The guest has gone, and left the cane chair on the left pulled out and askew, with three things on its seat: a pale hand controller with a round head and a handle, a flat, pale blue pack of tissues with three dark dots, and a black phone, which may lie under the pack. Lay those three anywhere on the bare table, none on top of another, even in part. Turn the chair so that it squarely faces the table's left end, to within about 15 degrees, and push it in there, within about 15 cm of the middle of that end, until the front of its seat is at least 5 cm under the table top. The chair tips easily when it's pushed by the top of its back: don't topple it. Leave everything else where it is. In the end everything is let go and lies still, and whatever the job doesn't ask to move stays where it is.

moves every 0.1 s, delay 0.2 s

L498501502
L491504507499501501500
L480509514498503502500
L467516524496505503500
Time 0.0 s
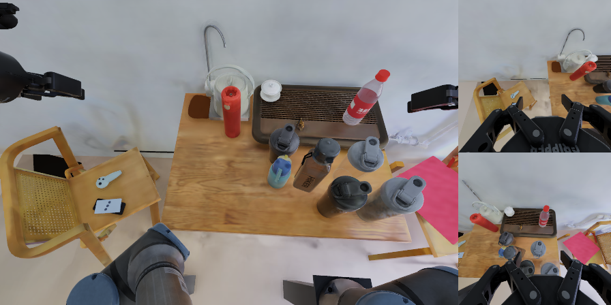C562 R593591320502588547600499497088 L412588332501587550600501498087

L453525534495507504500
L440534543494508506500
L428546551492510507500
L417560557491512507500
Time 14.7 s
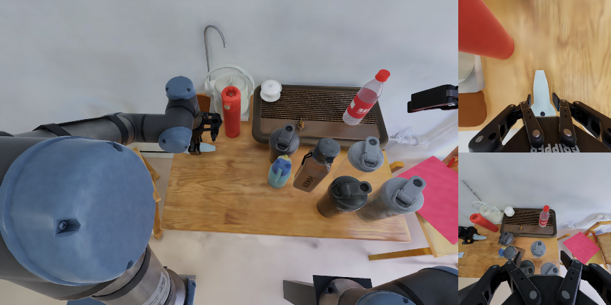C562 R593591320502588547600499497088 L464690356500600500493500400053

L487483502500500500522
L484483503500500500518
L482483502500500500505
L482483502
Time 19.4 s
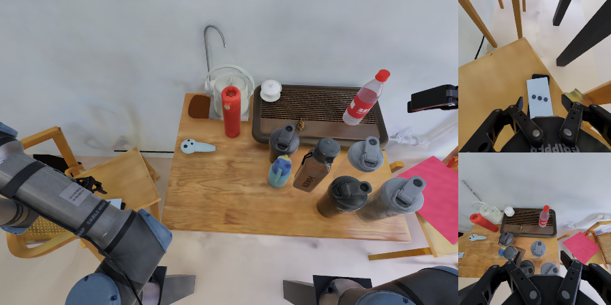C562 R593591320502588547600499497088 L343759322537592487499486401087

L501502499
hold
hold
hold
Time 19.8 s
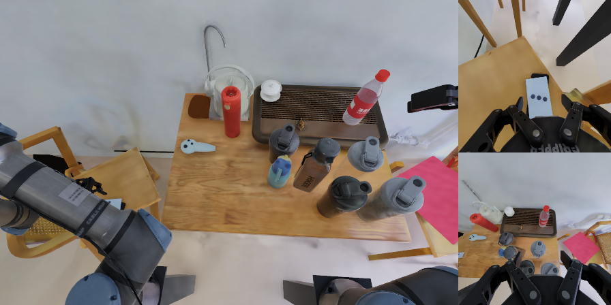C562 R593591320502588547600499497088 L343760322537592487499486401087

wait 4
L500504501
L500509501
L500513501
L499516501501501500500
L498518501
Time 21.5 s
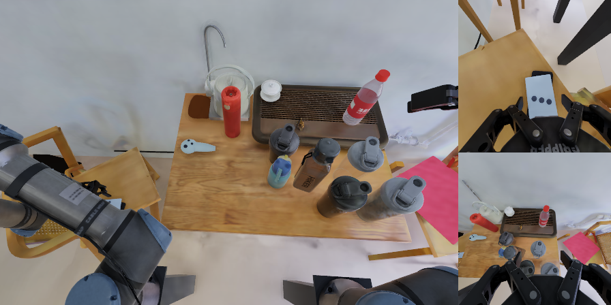C562 R593591320502588547600499497088 L344769322537592487498486401087

L499507500
L498504501500500500493
L498503501500500500493
L498500501500500500481
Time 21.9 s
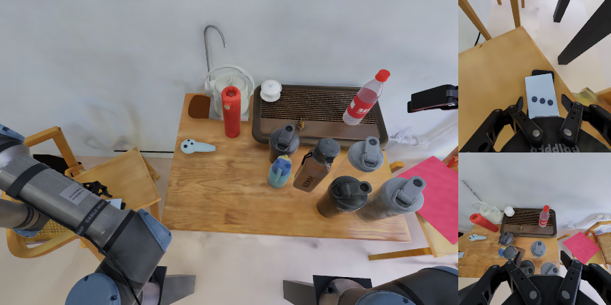C562 R593591320502588547600499497088 L344771322537592487498486401087

L499498500500500500481
L499496500500500500475
L499494500500500500476
L499493500500500500471
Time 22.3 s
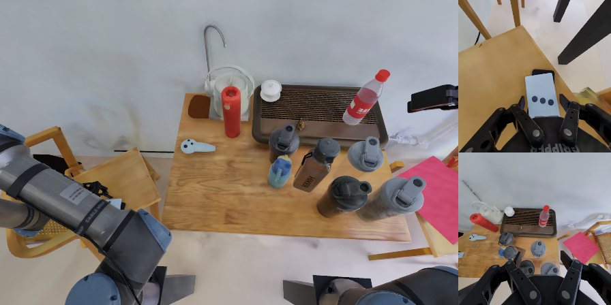C562 R593591320502588547600499497088 L344771322538592487498486401070

L499492500500500500473
L499491500500500500460
L499489500500500500460
L499486500500500500460
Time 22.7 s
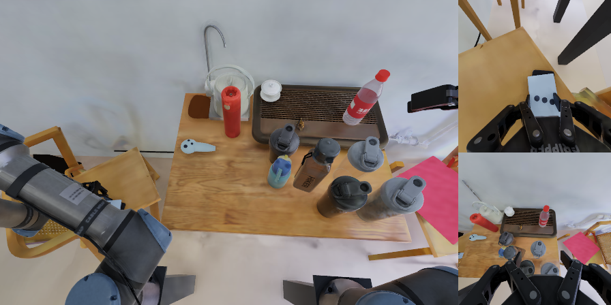C562 R593591320502588547600499497088 L344770322538592487498486401044

L498482500500500500460
L498485500500500500471
L498489500500500500483
L499493500500500500493
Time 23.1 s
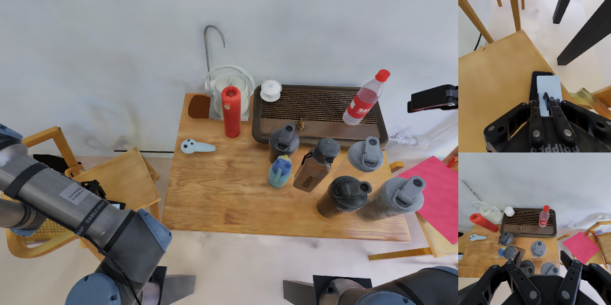C562 R593591320502588547600499497088 L344767322538592487498486401007

L499496500
L499498500
hold
hold
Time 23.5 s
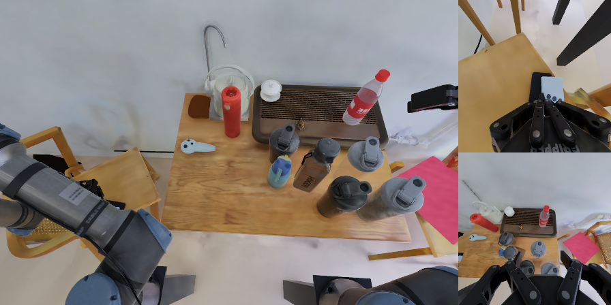C562 R593591320502588547600499497088 L344765322538592487498486401000

hold
hold
L500501501500500500540
L500501501500500500540
L500501501500500500540
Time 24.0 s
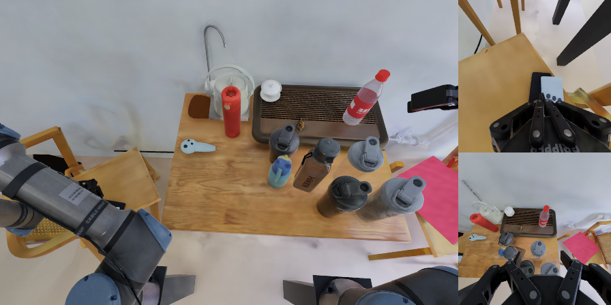C562 R593591320502588547600499497088 L344765322538592487498486401000

L500501500500500500540
L500501500500500500540
L500500500500500500540
L500500500500500500540
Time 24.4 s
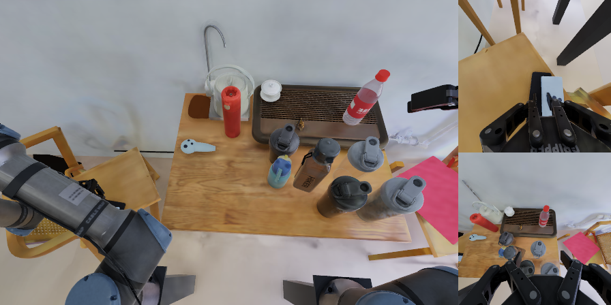C562 R593591320502588547600499497088 L343765322538592487498486401040

L500500500500500500540
L500500500500500500537
L500500500500500500523
L500500500500500500510
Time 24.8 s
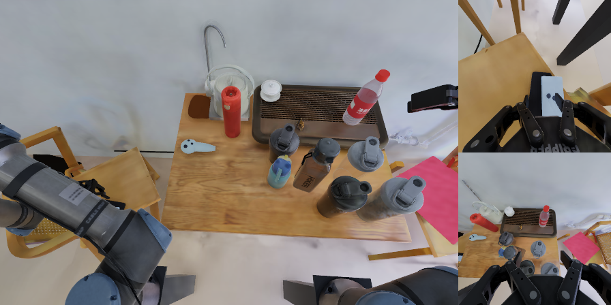C562 R593591320502588547600499497088 L343765322538592487498486401077

L500500500500500500507
hold
hold
hold
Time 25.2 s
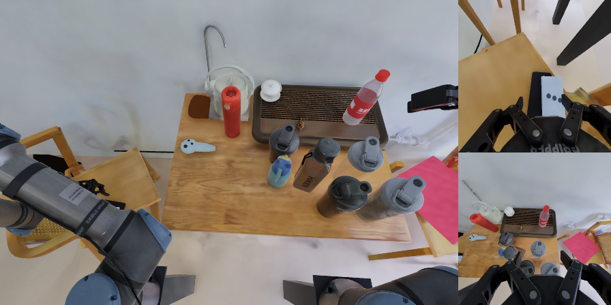C562 R593591320502588547600499497088 L343765322538592487498486401087

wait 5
L500495500
L500491500
L500487500
L501483500
L501486500
L501490500
L500494500
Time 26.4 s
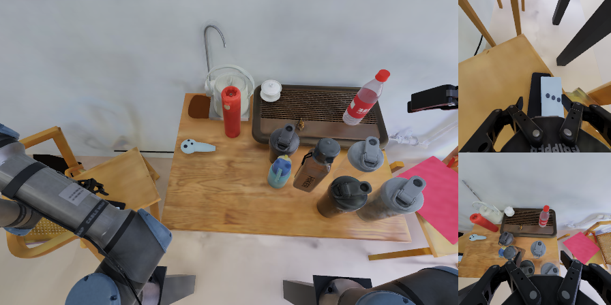C562 R593591320502588547600499497088 L343762322538592487498486401087

L500496500
L500498500
hold
hold
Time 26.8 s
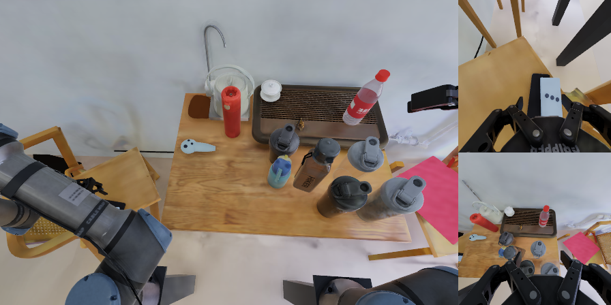C562 R593591320502588547600499497088 L343760322538592487498486401087

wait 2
L500501499500502500500
L501502497500505500500
L501504494500511501500
L502505490500517500500
L503507485499524500500
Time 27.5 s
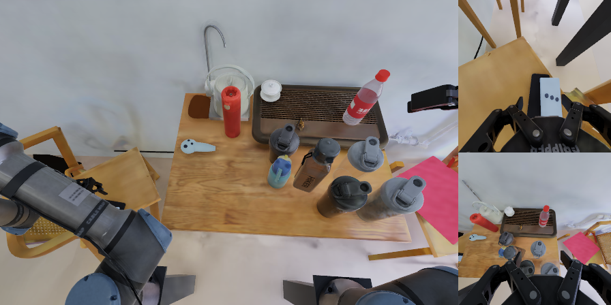C562 R593591320502588547600499497088 L343760322537592486496486401087

L503508481499531499500
L503509478498537498500
L502509475498542497500
L501508473497546496500
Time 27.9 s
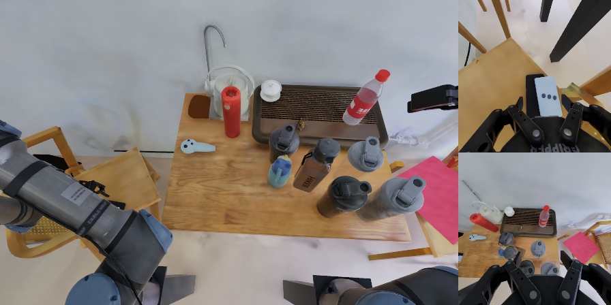C562 R593591320502588547600499497088 L344762318534592478475486404087

L500507472496549494500
L499505472495551493500
L498504472494552491500
L496502473493552490500
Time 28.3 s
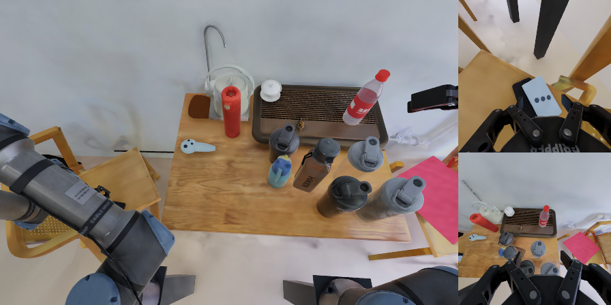C562 R593591320502588547600499497088 L344764312525590464440485421087

L495500474492551489500
L494499476491549488500
L493497479490546488500
L493496482490542488500
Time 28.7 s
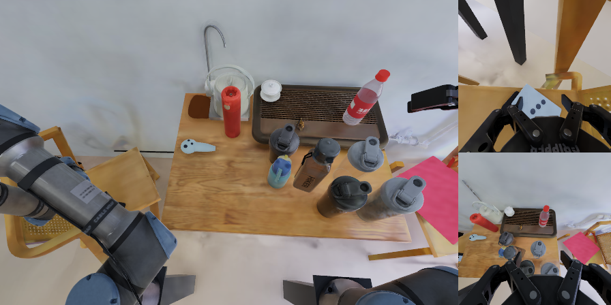C562 R593591320502588547600499497088 L343764305514586450412488455087

L494496484490537488500
L494496487491531490500
L495497490492525491500
L497497493494518494500
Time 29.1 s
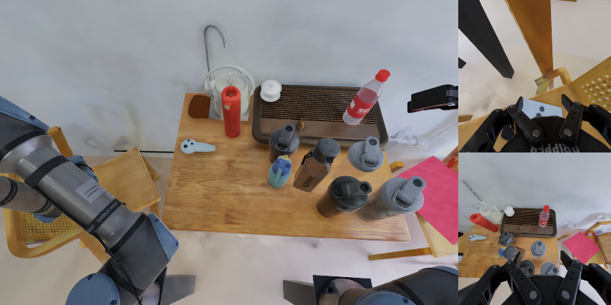C562 R593591320502588547600499497088 L341763301503580441401495488087

L498499495496512496500
L499499497498507498500
L500500498499504499500
hold
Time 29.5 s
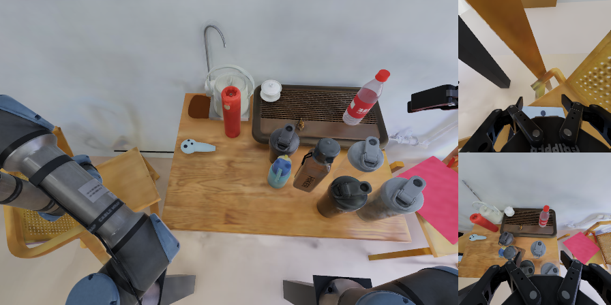C562 R593591320502588547600499497088 L340762299498578437400500503087

hold
hold
hold
hold
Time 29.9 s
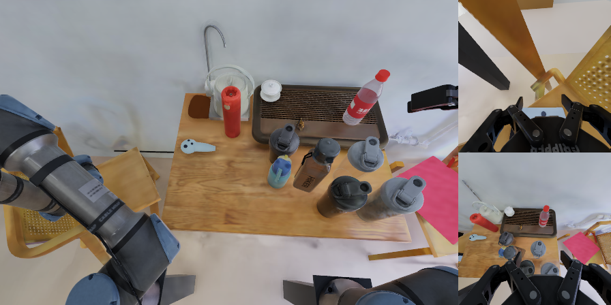C562 R593591320502588547600499497088 L340762299497577437400500505087

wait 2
L500505499500499500460
L500510499500499500460
L500514498499499500460
L499517499
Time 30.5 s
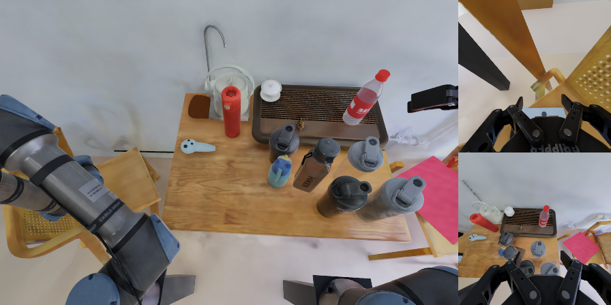C562 R593591320502588547600499497088 L341763299497577437400500505087

L498517498499500500471
L498516498500500500485
L498513499
L498510499
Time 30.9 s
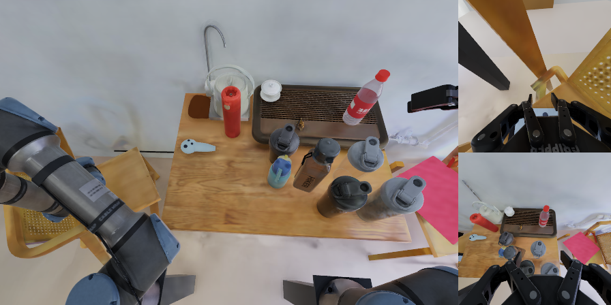C562 R593591320502588547600499497088 L341767298497577436400500504047

L499507502
L499504505
L499503508
L500502511502500500500
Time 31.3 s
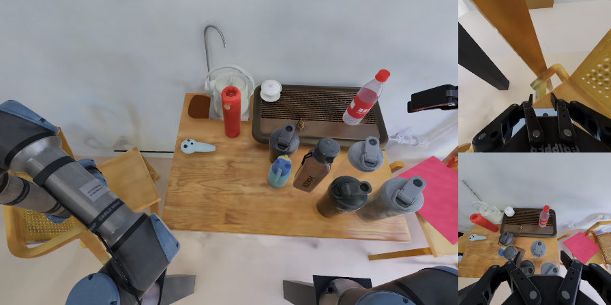C562 R593591320502588547600499497088 L341769298497577436400500504045

L500501515504500500500
L500500518506500500500
L500499521508500500500
L499498524509500500500
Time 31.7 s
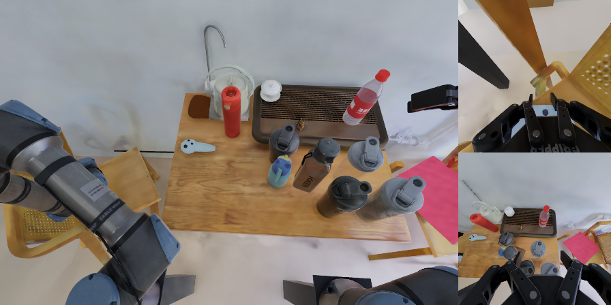C562 R593591320502588547600499497088 L341770301498578438400501504045

L500498524510500500500
L500499524510500500500
L500500524510500500500
L500500524509500500500
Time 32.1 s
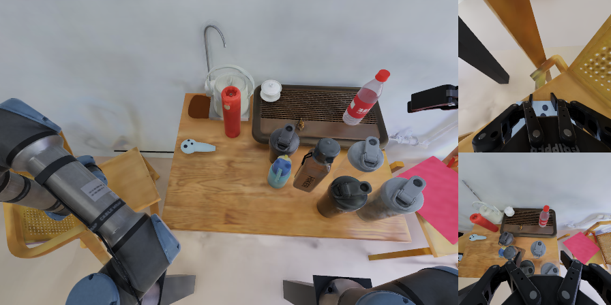C562 R593591320502588547600499497088 L341770306498582444400500504045

L500500524509500500500
L500500524509500500500
L500500523509500499500
L500500523509500499500
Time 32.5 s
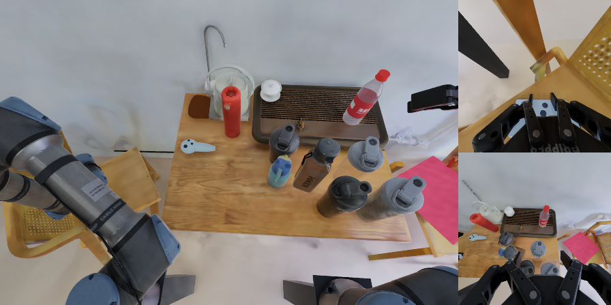C562 R593591320502588547600499497088 L341770311498586450400500504045

L500500523509500499500
L500500523509500500500
L500500524509500500500
L500500524509500500500
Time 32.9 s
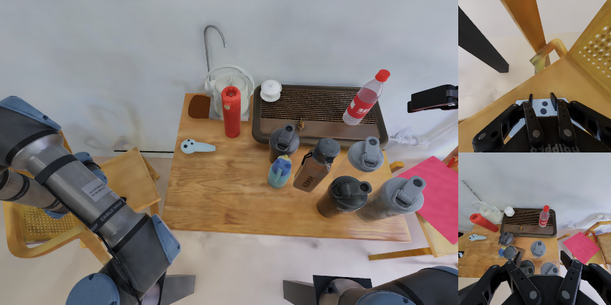C562 R593591320502588547600499497088 L342771317499590456400501504045

L500500524509500500500
L500500523509500500500
L499500523509500500500
L499500523509500500500
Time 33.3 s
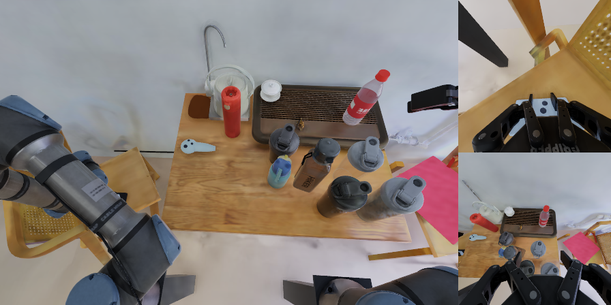C562 R593591320502588547600499497088 L342771322499593463400501504045

L500500523509500500500
L500500524510500500500
L500500524509500500500
L500500523509500500500
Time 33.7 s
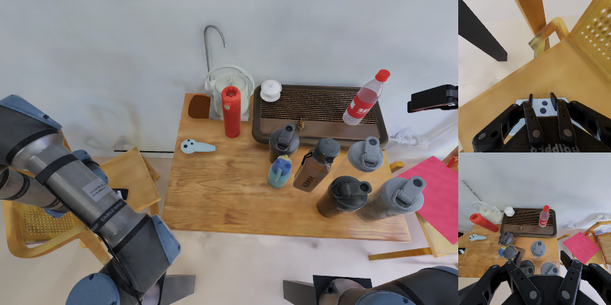C562 R593591320502588547600499497088 L342772327499595470400500504045

L500499518507500500500
L499496512506500500500
L499493506505500500500
L499488502506500500500
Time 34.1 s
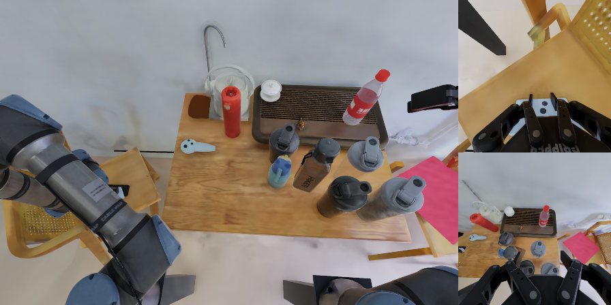C562 R593591320502588547600499497088 L342772332499597476400500504045

L498484501507500500500
L498481503508500500514
L498479505508500500514
L499479508508500500540
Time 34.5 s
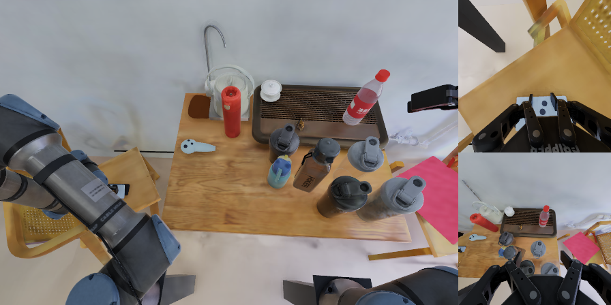C562 R593591320502588547600499497088 L342769332500598481400500504045

L499480511508500500540
L499485510506500500531
L499489507505500500529
L498493505503500500515
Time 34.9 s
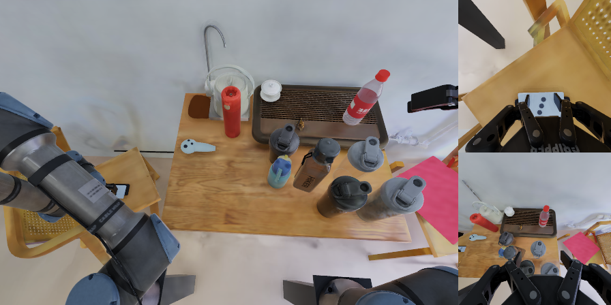C562 R593591320502588547600499497088 L343765334500599487400500504071

L498496503
L498497502
L498498501
L499498501
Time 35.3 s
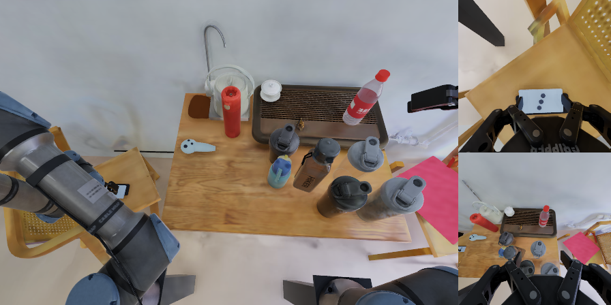C562 R593591320502588547600499497088 L343764335500599490400500504087

hold
hold
hold
hold
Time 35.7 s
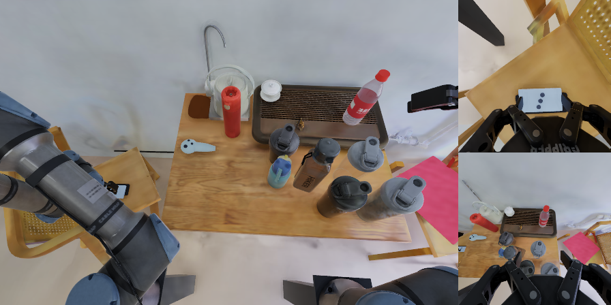C562 R593591320502588547600499497088 L342763335500600490400500504087

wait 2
L500501500500497500500
L500501501500493500500
L500501502500487501500
L501500503501482501500
L501500504501476501500
L501500504501472501500
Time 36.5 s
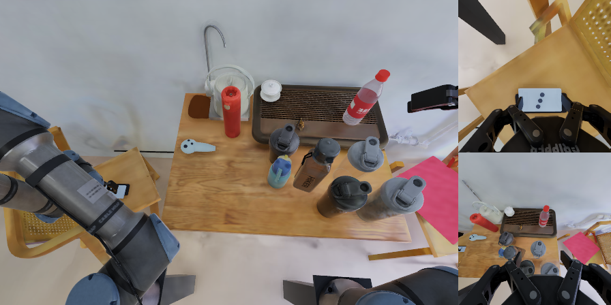C562 R593591320502588547600499497088 L342763336500600490400500497087

L501500505501467501500
L501500506501464501500
L501500506501461501500
L500500507501458502500
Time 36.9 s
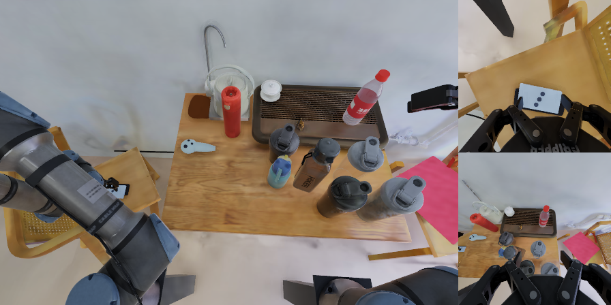C562 R593591320502588547600499497088 L343763337501600491404499473087

L500500507501456502500
L500500507500455501500
L501500507500455501500
L501500507500455501500
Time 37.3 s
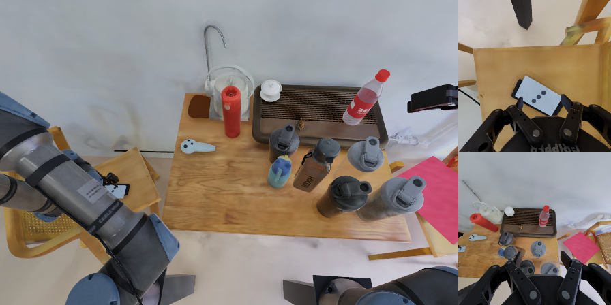C562 R593591320502588547600499497088 L343763338503600493419498441087

L501500507500456501500
L501500507500457500500
L501500507500459500500
L500500506500461500500
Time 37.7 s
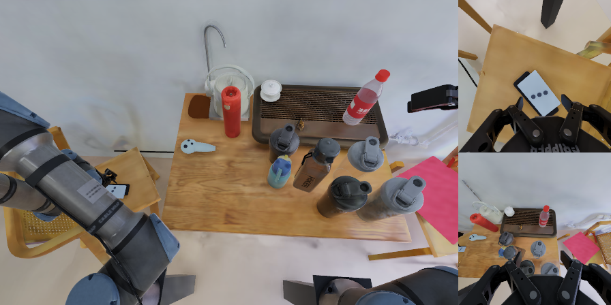C562 R593591320502588547600499497088 L343763340505600494446497416087

L500500506500465500500
L500500505499469500500
L500500504499473500500
L500500504499479500500
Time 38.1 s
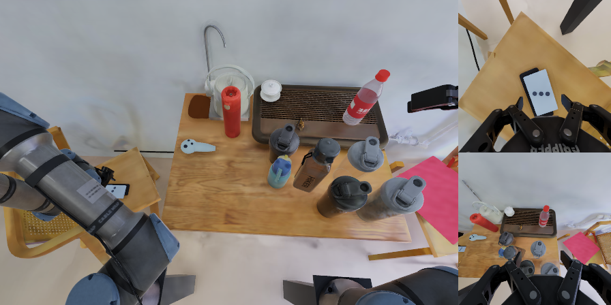C562 R593591320502588547600499497088 L343763341506600496475497403087

L500500503500484500500
L500500502500490500500
L500500501500494500500
hold
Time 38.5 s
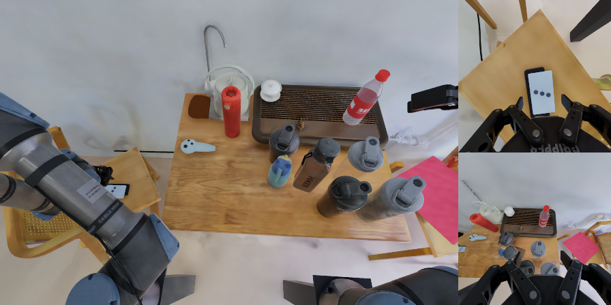C562 R593591320502588547600499497088 L344763342507600496492497400087

hold
hold
hold
L499506501
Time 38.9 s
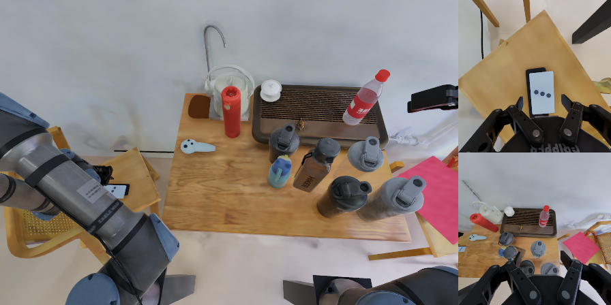C562 R593591320502588547600499497088 L344763342507600496494497400087

L499512501
L499518500
L500521500
L500518499
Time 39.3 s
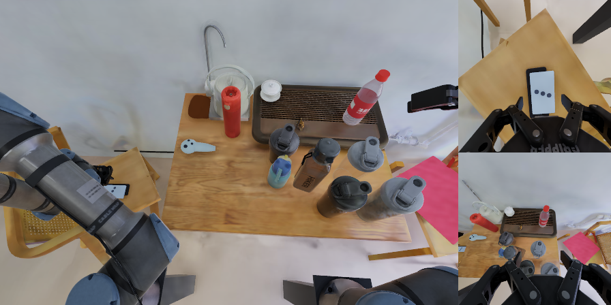C562 R593591320502588547600499497088 L343764342507600496495497400087

L500518499
L500517499
L500516499
L500516499
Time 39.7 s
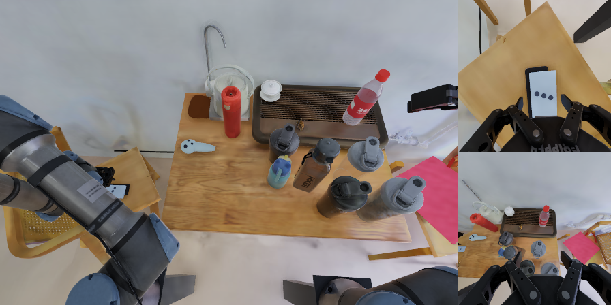C562 R593591320502588547600499497088 L343769342507600496495497400087

L500515500
L500512500
L500510500
L500508499
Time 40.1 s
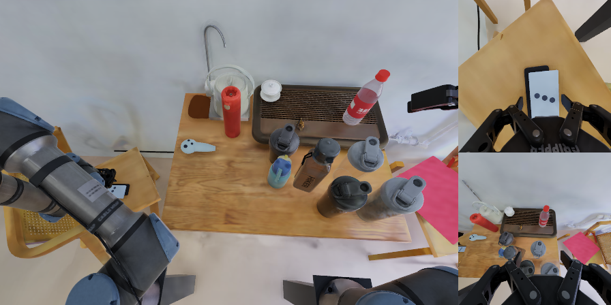C562 R593591320502588547600499497088 L343772342507600496495497400087

L500505499500500500494
L500503499500500500494
L501501499500500500482
L501499500500500499482
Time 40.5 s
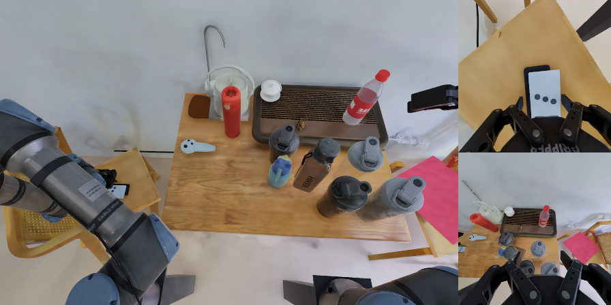C562 R593591320502588547600499497088 L343773342507600496495497400087

L501497500500500499475
L501496499500500499476
L500494499500500500470
L500493499500500500473
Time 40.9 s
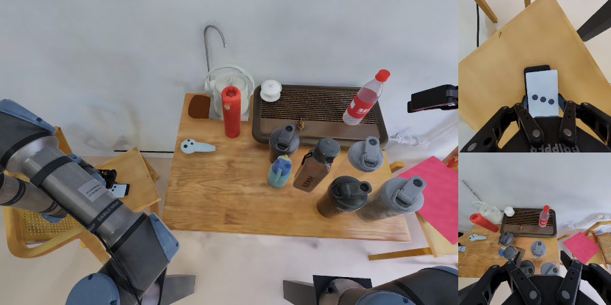C562 R593591320502588547600499497088 L343773342507600497495497400069

L501492499500500500460
L501490499500500500460
L501486499499500500460
L501483499
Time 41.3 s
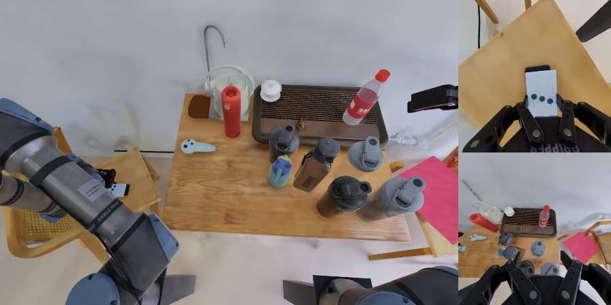C562 R593591320502588547600499497087 L343771342507600497495497400064

L501486499
L501490499
L501494500
L501497500
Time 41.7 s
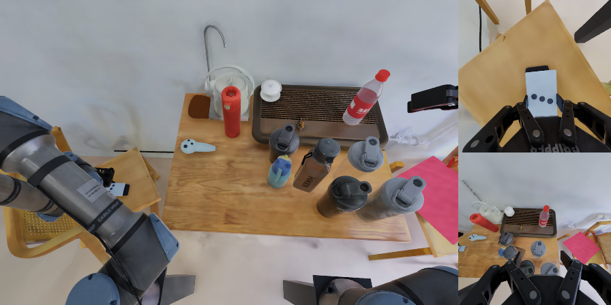C562 R593591320502588547600499497088 L343768342507600496496497400064

hold
hold
hold
hold
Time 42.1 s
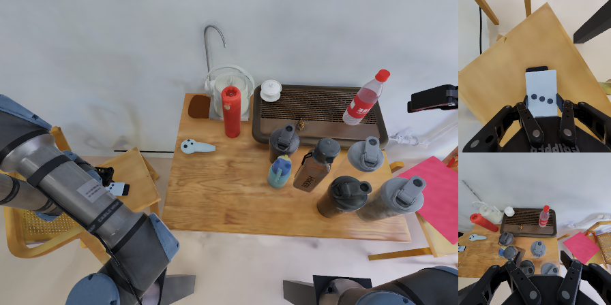C562 R593591320502588547600499497088 L343767342507600496496496400064

hold
L501498501
L506489505
L514475510
L524456516
L536438522501500500490
L549421525
L563407525
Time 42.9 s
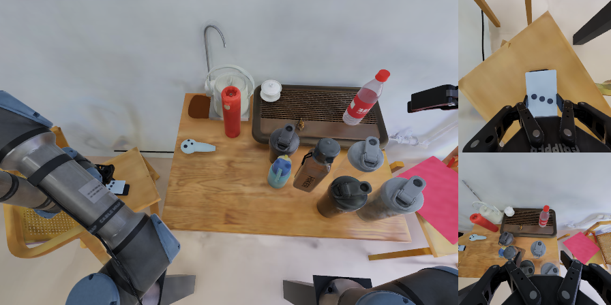C562 R593591320502588547600499497088 L347760345507600496495496400064

L577396522501500501490
L563418515
L574413509
L585409501
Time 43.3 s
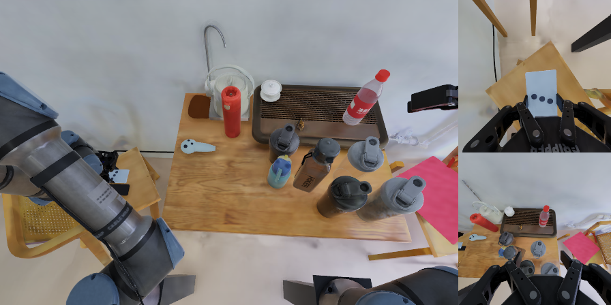C562 R593591320502588547600499497087 L362738351507600497495497400064

L570428498
L583421490501500500490
L593418480
L576435481
